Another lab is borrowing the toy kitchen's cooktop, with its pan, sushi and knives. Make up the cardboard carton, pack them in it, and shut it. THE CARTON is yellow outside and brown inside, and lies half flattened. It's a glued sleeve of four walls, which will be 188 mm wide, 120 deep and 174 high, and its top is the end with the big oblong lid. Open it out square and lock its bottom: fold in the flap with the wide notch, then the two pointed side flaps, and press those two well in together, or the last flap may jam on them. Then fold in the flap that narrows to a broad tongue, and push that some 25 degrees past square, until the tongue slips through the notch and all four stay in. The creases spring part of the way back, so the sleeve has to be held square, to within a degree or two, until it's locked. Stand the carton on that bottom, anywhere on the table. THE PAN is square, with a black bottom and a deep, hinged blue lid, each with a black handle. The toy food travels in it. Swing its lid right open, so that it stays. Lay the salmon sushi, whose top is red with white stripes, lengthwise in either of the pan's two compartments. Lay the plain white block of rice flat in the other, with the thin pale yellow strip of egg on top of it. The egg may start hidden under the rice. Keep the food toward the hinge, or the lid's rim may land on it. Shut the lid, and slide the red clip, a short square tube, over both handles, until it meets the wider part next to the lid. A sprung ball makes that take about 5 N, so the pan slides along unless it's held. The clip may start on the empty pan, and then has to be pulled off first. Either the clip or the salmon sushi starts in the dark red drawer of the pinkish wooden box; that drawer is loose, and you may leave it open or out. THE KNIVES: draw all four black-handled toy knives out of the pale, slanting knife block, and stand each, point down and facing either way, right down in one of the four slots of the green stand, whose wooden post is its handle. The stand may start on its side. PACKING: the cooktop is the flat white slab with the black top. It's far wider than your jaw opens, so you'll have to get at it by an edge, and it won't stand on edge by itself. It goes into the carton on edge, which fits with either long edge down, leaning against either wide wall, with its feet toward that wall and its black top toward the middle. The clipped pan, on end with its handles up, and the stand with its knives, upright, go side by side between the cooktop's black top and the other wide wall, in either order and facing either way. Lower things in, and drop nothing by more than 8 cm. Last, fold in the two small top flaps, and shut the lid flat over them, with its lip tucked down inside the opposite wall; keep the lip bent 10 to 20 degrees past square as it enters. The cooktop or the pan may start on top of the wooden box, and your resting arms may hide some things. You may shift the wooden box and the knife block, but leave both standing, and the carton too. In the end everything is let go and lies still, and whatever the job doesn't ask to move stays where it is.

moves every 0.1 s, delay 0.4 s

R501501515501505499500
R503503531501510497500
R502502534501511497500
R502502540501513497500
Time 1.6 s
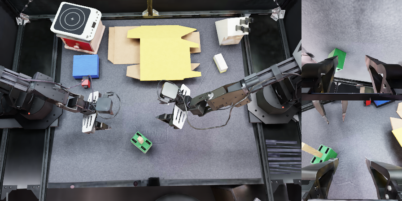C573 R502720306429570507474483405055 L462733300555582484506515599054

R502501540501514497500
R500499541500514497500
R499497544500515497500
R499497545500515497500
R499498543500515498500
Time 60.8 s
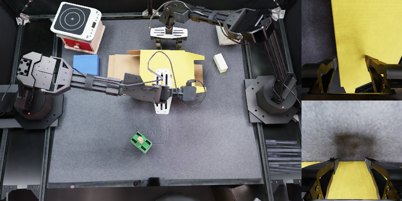C573 R514752379500596471400501504054 L513724328516591539500460592055

R492498468497496500500 L495505496
R493498469497496501500 L495506497
R494499472498496501500 L496506499
R494499474498497500500 L497505500
R494499474498497500500 L497506500500499501500
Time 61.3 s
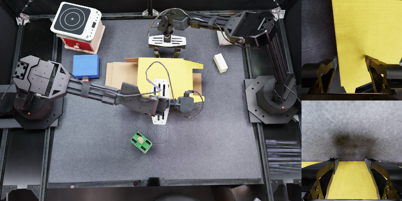C573 R512752370500595469400501504054 L511724320516591539501461592055

R494500476498496500500 L497506502
R495502479498496500500 L497505504
R495504481498496500500 L498505504
R496505481498497500500 L497506506
R496505481498497500500 L498505505
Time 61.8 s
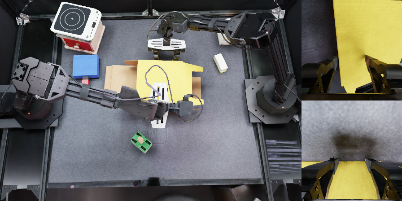C573 R512752366499595468400501505054 L510724317516591539502460592055

R496505481498496500500 L498505505
R496505481498496500500 L498504504
R496505481498497500500 L498505504
R496505481498497500500 L499503504
R495505481498496500500 L499504504
R496505481498496499500 L499504504
R496505481497496499500 L499503505
R497506480497496499500 L500503513500500501500
R496505481498496500500 L500503523500502501500
R496505480498496500500 L500504527
R497505481498496499500 L501503531
R496504481498496500500 L501505530
R496505481498496500500 L500507528
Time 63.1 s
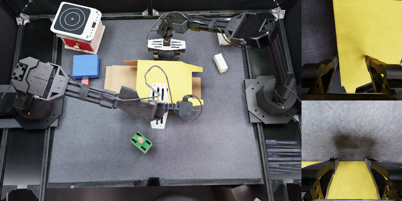C573 R512752366499595468400501505054 L510724317517591539503460592055

R496505481497496499500 L500509521
R496504481498496500500 L500509514
R496505480498496500500 L500511513
R496505480498496500500 L500511513
R496505482498496499500 L499513510
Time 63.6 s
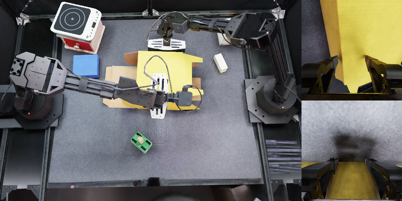C573 R512752366499595468400501505054 L511723325518591538503461592055

R497505485498496500500 L499515507
R497505485498496500500 L499515506
R497505486498496499500 L499517503
R497505487498496499500 L499517501
R497505489498496500500 L498519499
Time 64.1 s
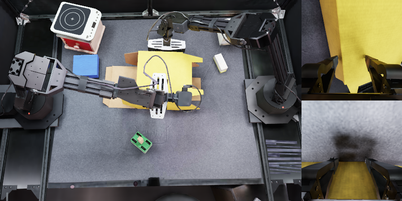C573 R512752366499595468400501505054 L511723325519591538504461592055

R497505489498496500500 L498519499500500503500
R498506489498496500500 L498519499500500503500
R497505489499496500500 L498519499500500504500
R497505489499497500500 L498519498500500504500
R498506488499497500500 L498518498500500503500
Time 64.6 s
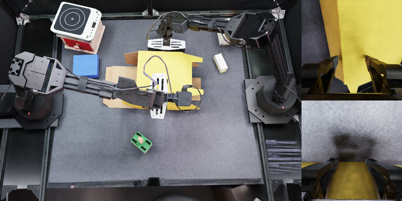C573 R512752366499594467400501505054 L511723325519590539502460592055

R497505489499497500500 L497518499500500504500
R497505489499497500500 L498518498500500504500
R497505489499497500500 L498519499500500504500
R497505489499497500500 L498518499500500504500
R497505489499497500500 L498518496500500504500
R497505489499497500500 L497518493500500504500
R497505489499497500500 L497518490500500504500
R497505489499497500500 L496518487499500504500
R497505489499497500500 L497519485499500504500
R498506489499497499500 L497518482499501504500
R500494498503497502500 L496519483498501504500
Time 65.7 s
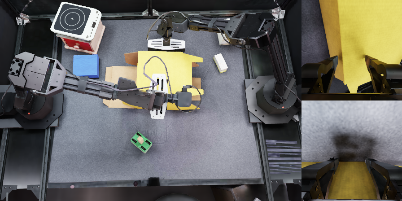C573 R512752366499594467400501505054 L511723325519590540502459591055

R503483508507497505500 L496518484498501504500
R504476513509498506500 L496518483498501504500
R506466520511499507492 L496519484498501504500
R508461526512500508492 L496519484498501504500
R510459530514501509495 L496518484498501504500
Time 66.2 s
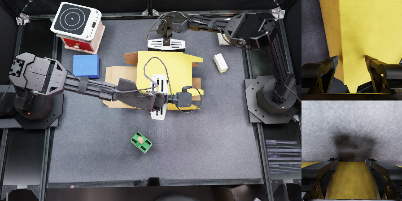C573 R512752366499595468400500504054 L511723325519589541501458591055

R508469522510501507500 L497517485498501504500
R509470520510500506495 L497518485498501504500
R512467522511500506495 L496519485498501504500
R514461525513501508500 L496518484498502504500
R511470519510501506500 L497519483498502504500
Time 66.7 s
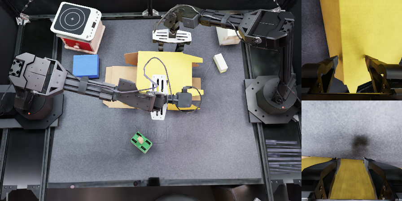C573 R515741374491598482400491502046 L511723325519589541501458591055

R513471519511500505495 L496518485498501504500
R515468519513499506495 L497518485498501504500
R516466521514499507500 L497518485498502504500
R520465523517499506495 L496519485498502504500
R522465523520498506500 L496519484498502504500
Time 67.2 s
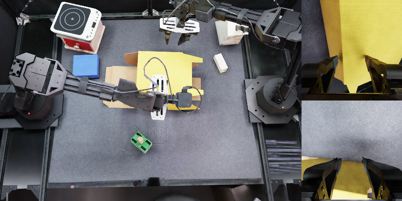C573 R519730382483598496401483502041 L511723325519589541501458591055

R522468522522497506493 L497518485498501504500
R520469520523495506495 L496518484498502504500
R517474515523493504493 L496519485498501504500
R515477512522492504495 L496518485498501504500
R511480508522491504493 L496518485498501504500
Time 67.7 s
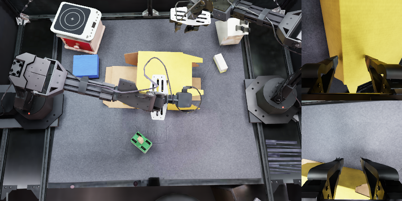C573 R525718390475595517403475495032 L511723325519589541501458591055

R508482504521489503495 L496518485498502504500
R504484499520488503493 L497517485498502504500
R501486495519486503495 L497518484498502504500
R498489491518485503493 L497518484498502504500
R496491488518484503495 L496518485498501504500
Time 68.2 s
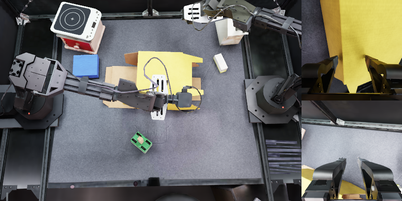C573 R532709396465583543407472477022 L511723325519589541500458591055

R494493484517483503495 L497518485498502504500
R493495480515482503500 L496518484498502504500
R492496476514482503500 L497518485498502504500
R491498473513481503500 L496518485498502504500
R491501469512480502492 L496519485498501504500
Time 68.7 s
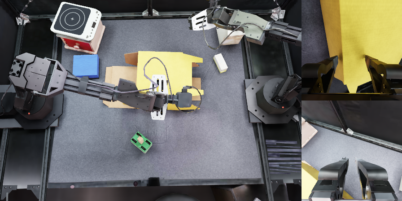C573 R532704393451568555415477452011 L511723325519589541500458591055

R492502467511480503492 L496518485498501504500
R492504463511479503500 L497518485498502504500
R493506461510478502500 L497518485498502504500
R496508458508479502500 L496518485498502504500
R497510456507479502500 L497519485498502504500
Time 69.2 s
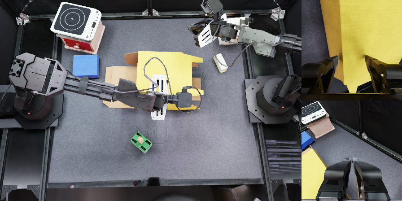C573 R530703382433554551433485428000 L511723325519589541500458591055

R499507470505485501500 L496518484498502504500
R500509470504485501500 L496518485498502504500
R502511465504484501500 L496519485498502505500
R501510469503486501500 L496519485498502505500
R502510468502486501500 L496518485498501504500
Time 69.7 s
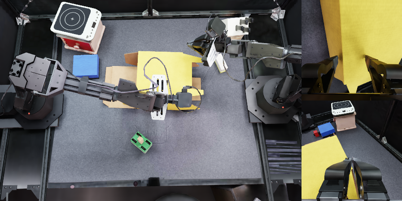C573 R529704365418545535458493410000 L511723325519589541500458591055

R504510469502486501500 L496519484498502504500
R505511469501486501500 L496519485498502505500
R503510477500490500500 L496518485498502504500
R503511482500493500500 L496518485498502504500
R503513485500495500500 L497518484498502504500
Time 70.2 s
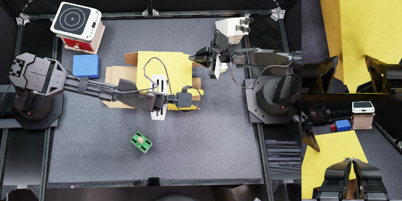C573 R530707352411542520477498403000 L511723325519589541500458591055

R503512487499495500500 L496518485498502504500
R503512488499496499500 L496519485498502505500
R503511491499497499500 L497518484498502504500
R503511492499497499500 L497518485498502504500
R502511492499497499500 L497518484498502504500
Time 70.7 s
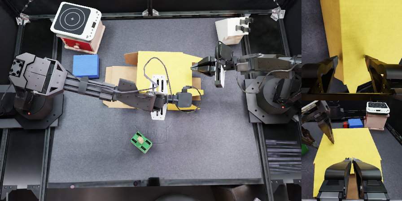C573 R532710343409540509490500400000 L511723325519589541500458591055

R502511492499497499500 L496519484498502505500
R501509493 L497519484498502504500
R501508495 L496519485498502504500
R500506496 L496519484498502504500
R501506498 L497518484498502504500
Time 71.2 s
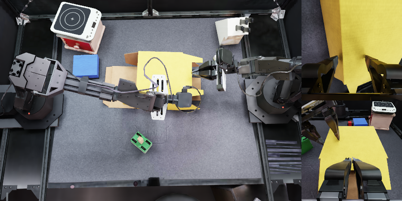C573 R533713340408539505495500400000 L511723325519589541500458591055

R501506498 L497518485498502504500
R501506499 L496518484498501504500
R501506499 L496518485498501504500
R500504499 L496518485498502504500
R500503500 L497518484498502504500
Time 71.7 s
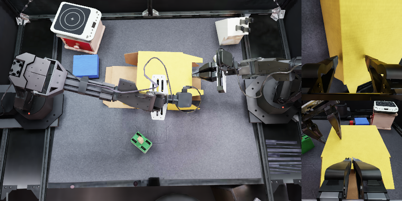C573 R533714339408539504496500400000 L511723325519589541500458591055

L496519484498502505500
L496518485498502504500
L496519484498502504500
L496518485498502504500
L496519482498502504500
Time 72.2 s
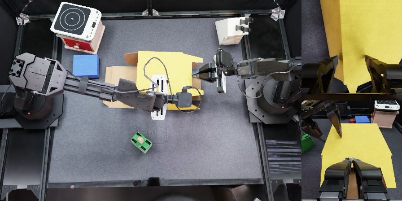C573 R533715338408540503496499400000 L511723325519589541500458591055

L496519480498502504500
L497519477498502504500
L496519475498502504500
L495520476498502505500
L496520480498502505500
L496520484498502504500
L496520486498501504500
L497519486498501504500
L496520487498501504500
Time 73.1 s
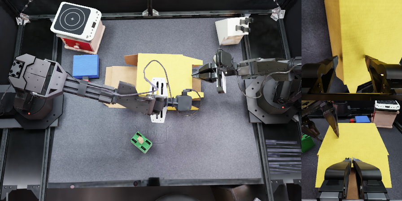C573 R533715338408540503496499400000 L511723322519589541501458591055

L497519487498501504500
L497519487498501504500
R500507500 L497520487498501504500
R499515500 L496520487498501504500
R499520499500499502500 L496520487498501505500
R499521499499500503500 L497519487498501504500
R496519500499501505500 L496520487498501504500
R493519502499501505500 L496520487498501504500
R488516501499501505500 L497519487498501504500
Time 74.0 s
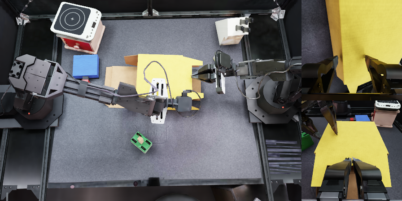C573 R533718338408540503497501400000 L511723321519589541501458591055

R485513501499501505500 L497519488498501504500
R481507500500500505500 L497519487498501504500
R478501500500500506500 L497519487498501504500
R498498499500499502500 L496519487498501504500
R520497497500499498500 L496520488498501505500
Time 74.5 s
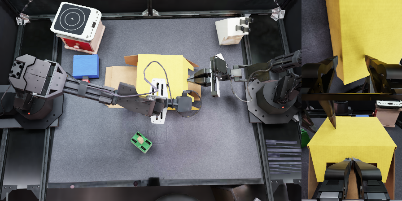C573 R530727338406534503497500400000 L511723321519589541501458591055

R523496497500499497500 L497519488498501504500
R524498487500500494500 L496520488498501505500
R524499476499500493500 L496520487498502504500
R517500462499499492500 L496520487498501504500
R508500458500500493500 L497519488498501504500
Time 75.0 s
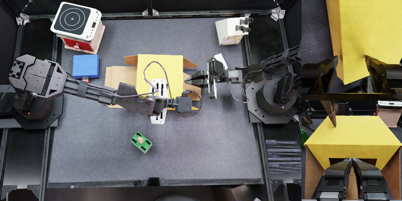C573 R529728338405532502498500400000 L511723321519589541501458591055

R503501468499500495500 L497520488498501504500
R502502469498500495500 L497519487498501504500
R499500469498502495500 L497519488498501504500
R497498471498501498500 L497519487498502504500
R496496468497501498500 L496520487498502504500
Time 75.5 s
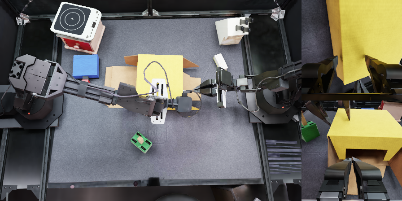C573 R536728326409541502498502400000 L511723321519589541501458591055

R495497467498502497500 L497519488498501504500
R495496471 L497520488498502504500
R496509483 L497520487498501504500
R497522496 L496519487498501504500
R497531497 L497519488498501504500
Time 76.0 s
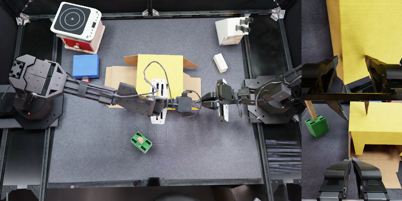C573 R538729314412548504497502400000 L511723321519589541501458591055

R499534497 L497519488498501504500
R504522509 L497519488498501504500
R509510521 L497519487498502504500
R505501531 L497519487498502504500
R502500532499499499500 L497519487498501504500
